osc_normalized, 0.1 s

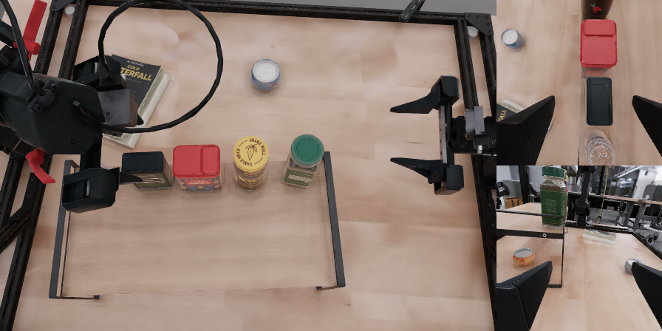R 6 -213 159, 2 99 -13, 99 0 12, 80. L -85 182 258, 7 -46 -89, -99 -13 -1, 79. Camera -270 23 751, 33 1 -94, 6 -100 1

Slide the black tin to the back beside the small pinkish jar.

[0.000, 0.000, 0.000, 0.000, 0.000, 0.000, -1.00, 0.084, 0.029, 0.022, -0.034, -0.011, 0.028, -0.99]
